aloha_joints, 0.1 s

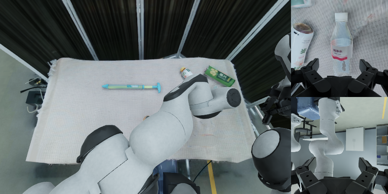R joints -26 32 -7 -76 -10 35 -59, 328 -500 375, -87 41 -28, -43 -90 0, 85. L joints -48 48 -3 -78 28 129 0, 534 -301 101, 33 12 -94, -89 39 -26, 85. Camera 238 -31 848, 36 2 -93, 6 -100 0
[-0.844, 0.830, -0.051, -1.355, 0.484, 2.252, -0.004, 1.00, -0.458, 0.559, -0.129, -1.328, -0.173, 0.607, -1.031, 1.00]

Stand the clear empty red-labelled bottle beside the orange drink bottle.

[-0.780, 0.919, -0.107, -1.239, 0.389, 2.206, 0.077, 1.00, -0.458, 0.559, -0.129, -1.328, -0.173, 0.607, -1.031, 0.99]
